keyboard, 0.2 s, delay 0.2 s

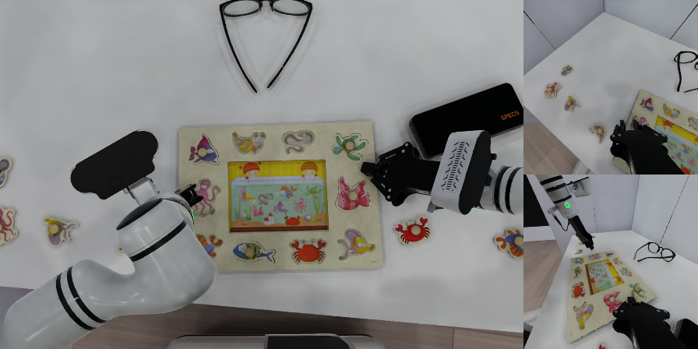R 127 831 199, -72 63 28, 36 0 93, 0. L -160 802 147, -17 94 30, 87 0 50, 25. Camera 852, -4 97 23, 100 4 0

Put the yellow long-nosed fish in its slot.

L> a47 s13 k2 q15 l2
